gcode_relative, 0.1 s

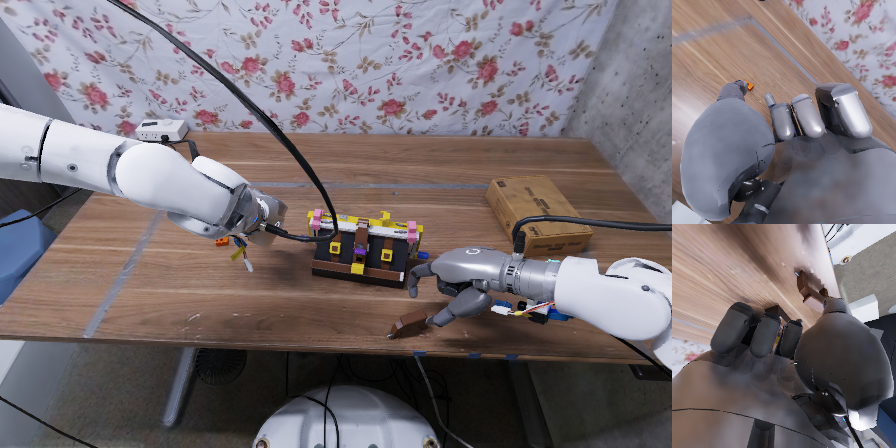R 344 -129 82, -11 33 -94, -95 -30 0, 44, tips -44 -134 237, -44 -191 238, -13 -138 139, 5 -143 129, 24 -149 124. L 505 238 123, 60 72 -36, 55 -69 -47, 32, tips -57 147 225, -56 187 225, -25 148 130, -6 153 123, 13 163 111. Camera 39 18 617, 69 2 -73, 1 -100 -1

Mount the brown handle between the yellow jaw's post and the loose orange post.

T1 G91 G1 X0.0 Y0.0 Z0.0 A0.0 B0.0 C0.0 S43.3
T2 G91 G1 X3.1 Y2.5 Z-4.3 A-2.0 B-1.4 C3.5 S35.3
